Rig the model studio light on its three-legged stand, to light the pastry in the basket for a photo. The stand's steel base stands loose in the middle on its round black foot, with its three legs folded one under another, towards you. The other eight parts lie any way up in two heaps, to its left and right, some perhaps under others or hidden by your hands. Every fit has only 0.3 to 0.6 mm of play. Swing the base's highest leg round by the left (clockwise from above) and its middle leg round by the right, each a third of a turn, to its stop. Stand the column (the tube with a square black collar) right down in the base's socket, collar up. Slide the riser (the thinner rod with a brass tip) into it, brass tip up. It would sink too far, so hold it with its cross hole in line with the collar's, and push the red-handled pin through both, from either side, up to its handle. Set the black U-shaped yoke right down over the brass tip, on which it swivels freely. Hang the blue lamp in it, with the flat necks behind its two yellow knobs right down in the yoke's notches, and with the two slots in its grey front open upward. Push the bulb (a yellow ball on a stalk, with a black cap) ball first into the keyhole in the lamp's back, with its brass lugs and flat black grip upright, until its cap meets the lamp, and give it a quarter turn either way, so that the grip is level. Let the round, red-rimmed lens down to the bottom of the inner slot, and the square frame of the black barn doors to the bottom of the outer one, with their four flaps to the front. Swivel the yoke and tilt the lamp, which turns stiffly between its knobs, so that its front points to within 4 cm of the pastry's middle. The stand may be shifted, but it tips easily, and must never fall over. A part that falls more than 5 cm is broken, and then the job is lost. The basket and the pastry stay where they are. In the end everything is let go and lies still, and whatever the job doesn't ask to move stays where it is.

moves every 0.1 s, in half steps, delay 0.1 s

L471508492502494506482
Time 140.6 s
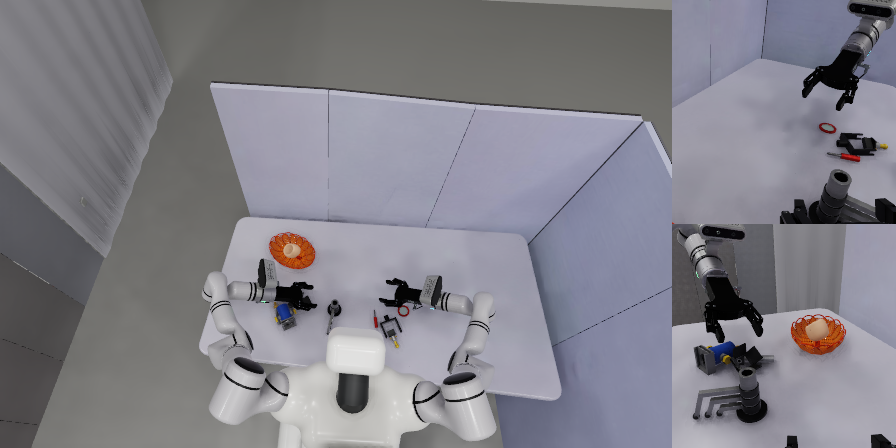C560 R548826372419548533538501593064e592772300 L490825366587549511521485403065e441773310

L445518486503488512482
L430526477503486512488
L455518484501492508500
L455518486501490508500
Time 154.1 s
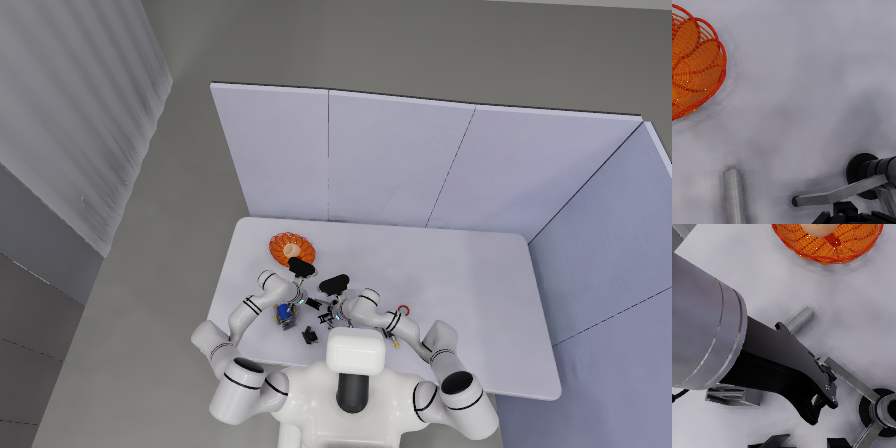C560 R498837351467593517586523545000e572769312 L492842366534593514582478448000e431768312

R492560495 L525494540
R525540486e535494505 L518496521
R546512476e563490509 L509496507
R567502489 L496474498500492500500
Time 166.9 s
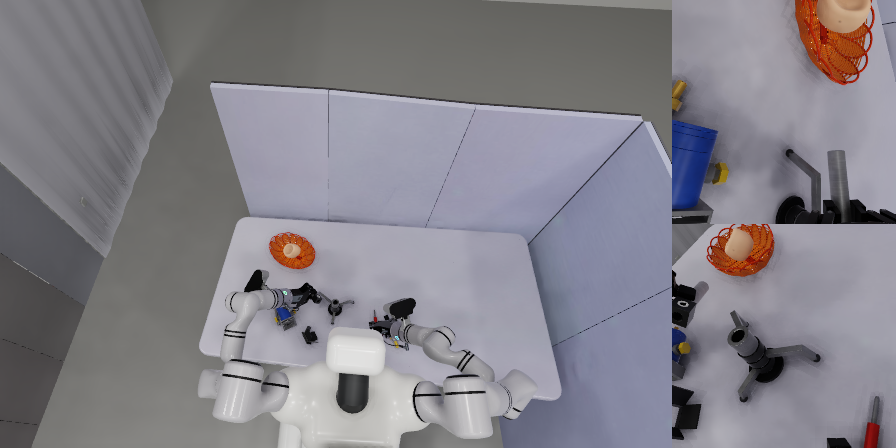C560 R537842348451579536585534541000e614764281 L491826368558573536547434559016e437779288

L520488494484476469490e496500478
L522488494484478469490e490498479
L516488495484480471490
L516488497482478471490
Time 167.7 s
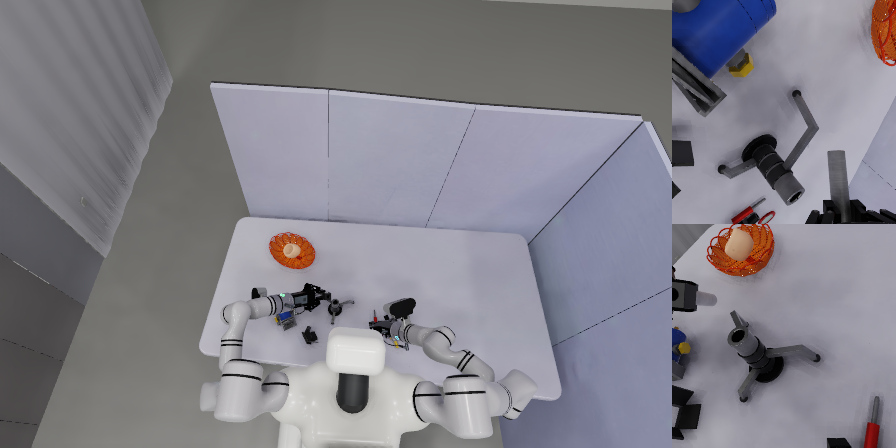C560 R537842348451579536585534541000e614764281 L499821366574555539498444583016e439780282

L516488497478484470490
L520486496478484470490
L520486494478486470490e493498492
L520486494477488468490e487496493
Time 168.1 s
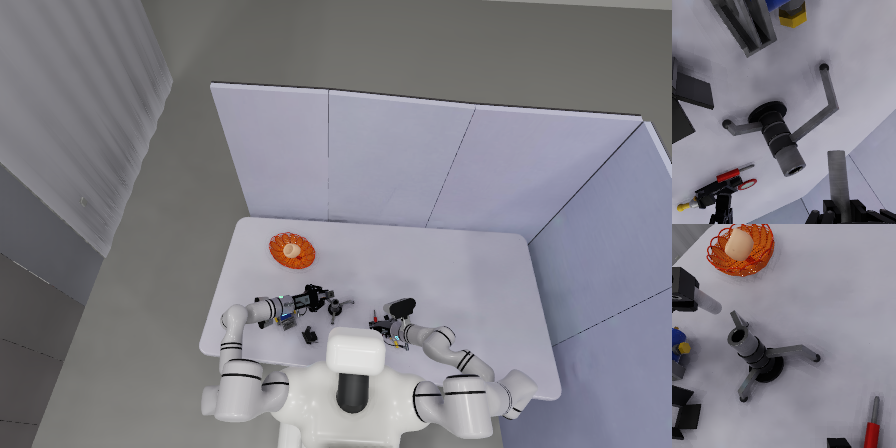C560 R537842348451579536585534541000e614764281 L503818365580544540477461589016e440781280

L514488497476488470490
L516488497476488472490
L518486495480492474490
L512490497486494481490e488496499
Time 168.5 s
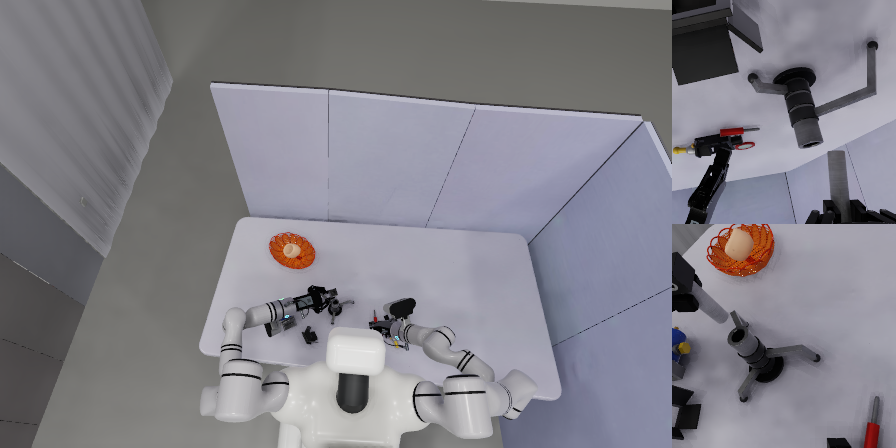C560 R537842348451579536585534541000e614764281 L506816364585534540464482592016e439780279

L508498499489496487490e482494501
L502508500491496491490
L502510500493498492490
L508506499493498491490
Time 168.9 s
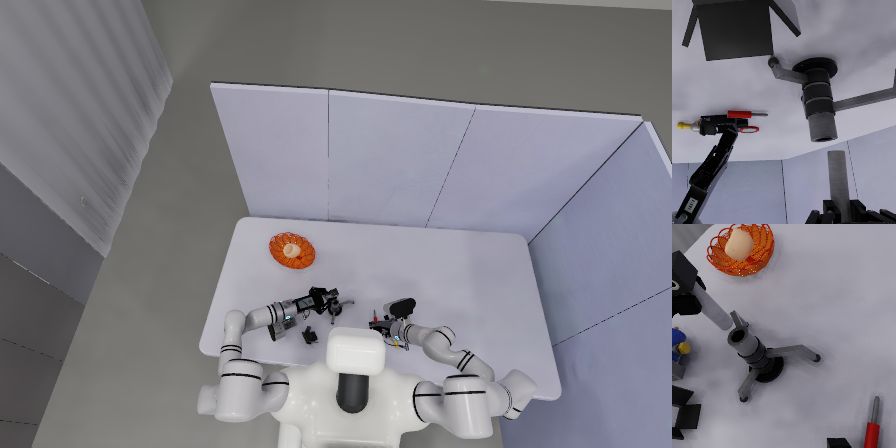C560 R537842348451579536585534541000e614764281 L508816364587529540460493592016e438780279

L508504501493498491490
L506504500495498492490e486496505
Le482494503
hold
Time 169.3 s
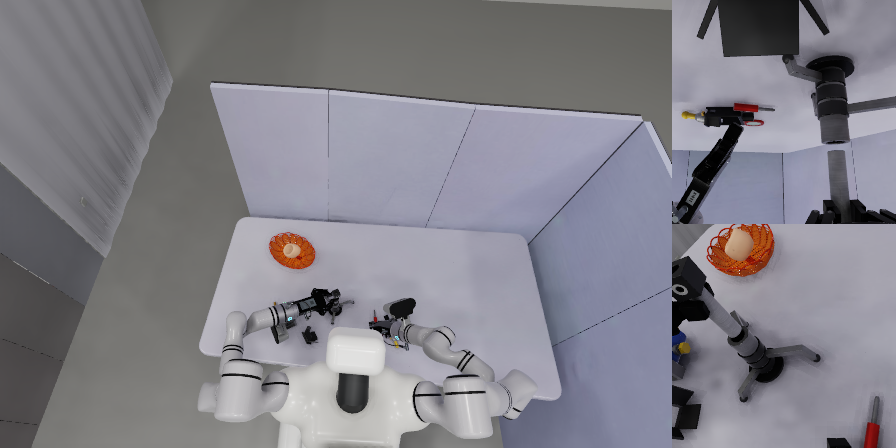C560 R537842348451579536585534541000e614764281 L509817364588526540459499591016e438780280

hold
hold
hold
L500502500
L500506498498500502490
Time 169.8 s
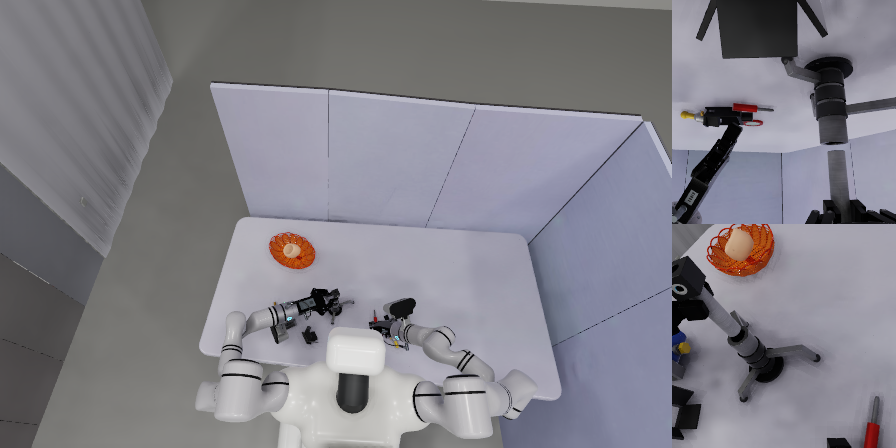C560 R537842348451579536585534541000e614764281 L509817364588526540459499591016e437780280

L502508498
L500510498
L500510500e488496505
L502508500e486494505
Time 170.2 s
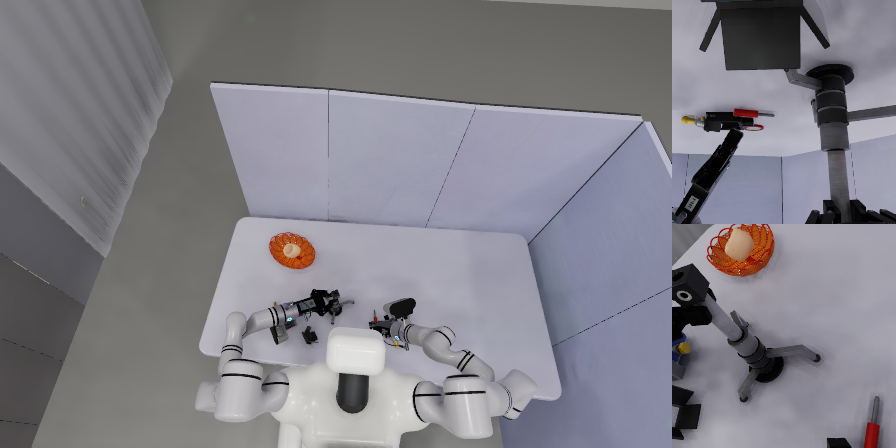C560 R537842348451579536585534541000e614764281 L509819363588527540459499591015e437779280

L498508502
L498508500
hold
hold
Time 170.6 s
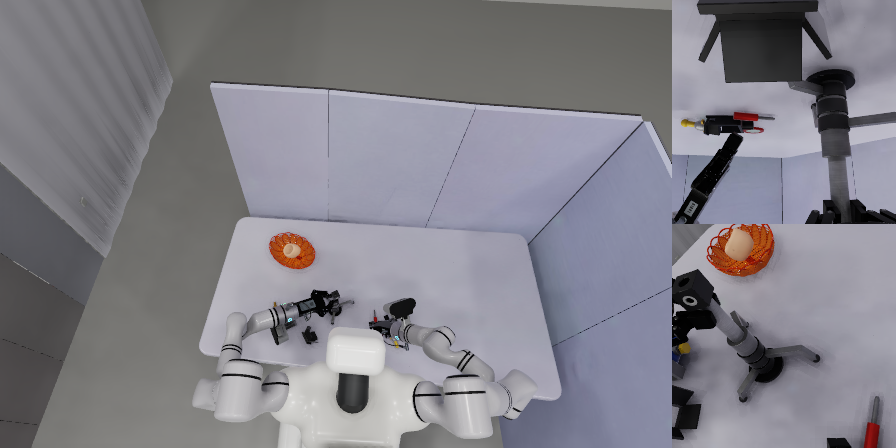C560 R537842348451579536585534541000e614764281 L509821363588527540459499591016e435779281

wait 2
L502508500
L500514500
L500512502
L500506502
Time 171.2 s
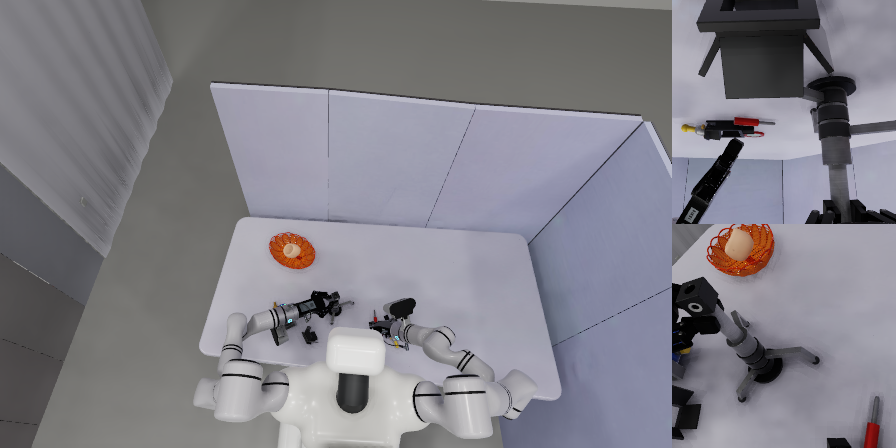C560 R537842348451579536585534541000e614764281 L509823363588527540459499591016e436779282

L502504502
L500506502
L500508502e491496509
L500508502e489496509
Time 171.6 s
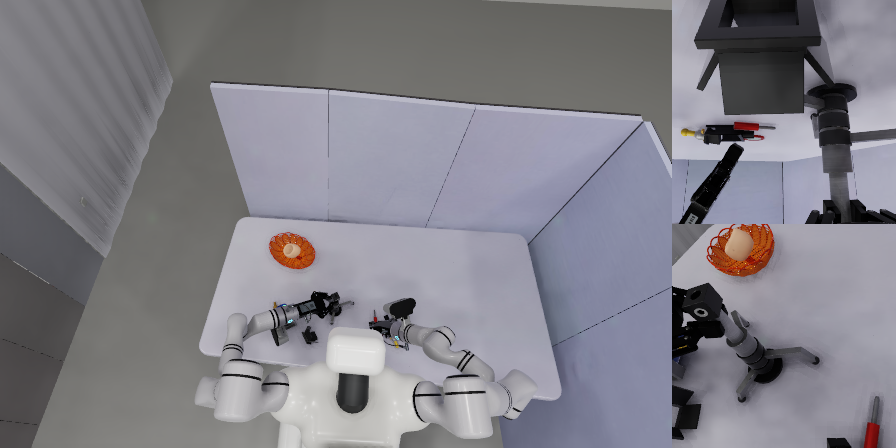C560 R537842348451579536585534541000e614764281 L509824363588527540459499591016e436779282

L498508502
L500504502
hold
hold
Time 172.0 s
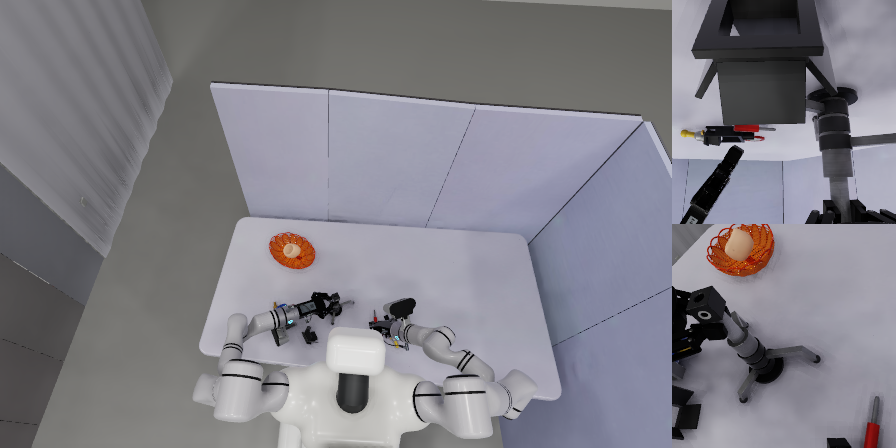C560 R537842348451579536585534541000e614764281 L509825363588526540459499591016e435779283

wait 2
L498502502500500500514
L498502500500500500511
L498500500500500500508
hold
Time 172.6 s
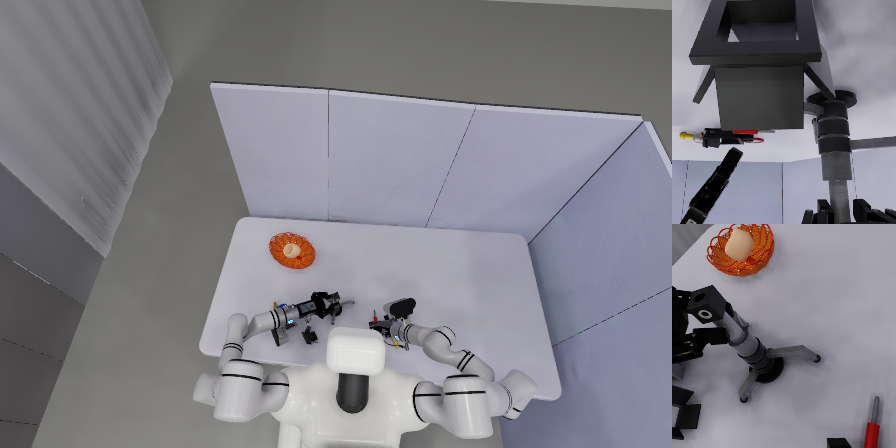C560 R537842348451579536585534541000e614764281 L509826364588527540459499591025e435779284

L487494493
L477492490
L473494490
L479494492
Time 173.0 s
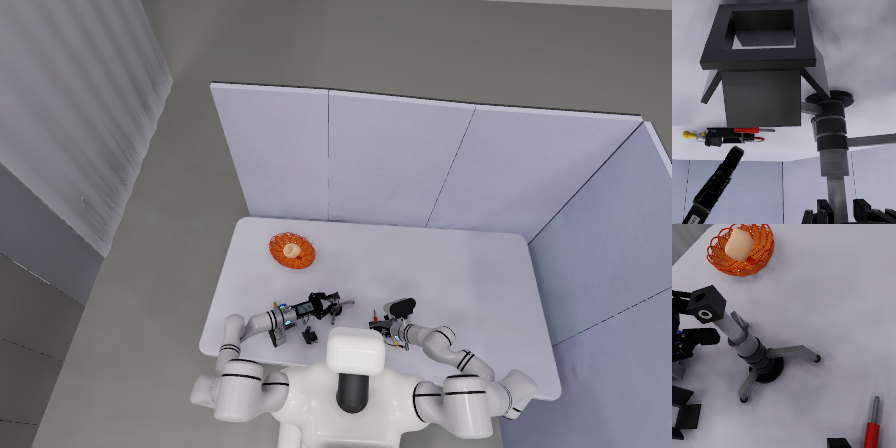C560 R537842348451579536585534541000e614764281 L507825362588527540459499591025e434778282

L485494493e479492494
L488494495e482492495
L488496495
L490496495
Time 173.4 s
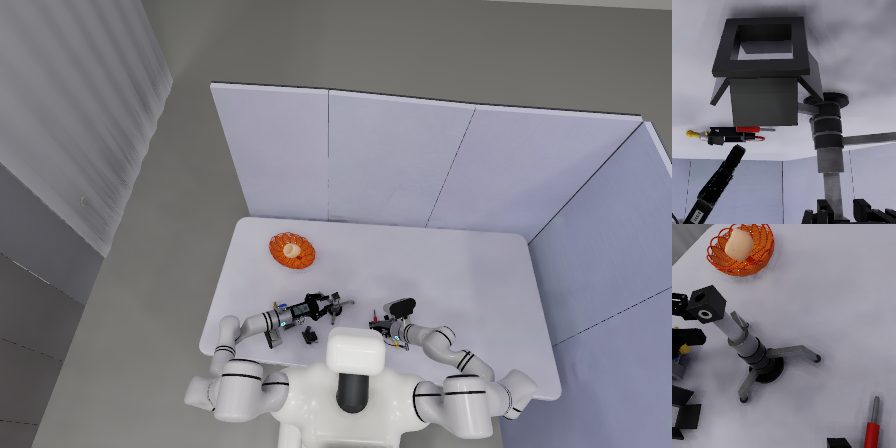C560 R537842348451579536585534541000e614764281 L504824361588527540459499591025e431777281

L490494495
L490494495
L492496497
L496498498
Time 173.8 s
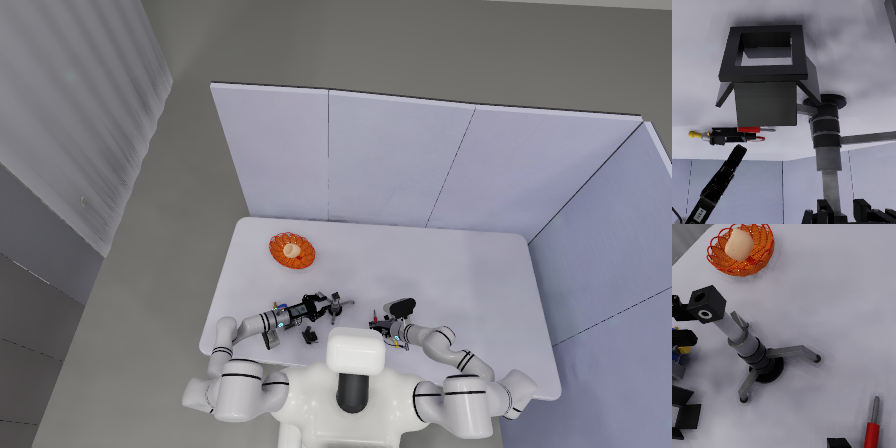C560 R537842348451579536585534541000e614764281 L502823360588527540459499591025e430776280

hold
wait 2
R509494493495502488519 L488502499507504513500
R521486484490506477519 L476506500514508529500
R521480484492506471515 L470510498519510537500
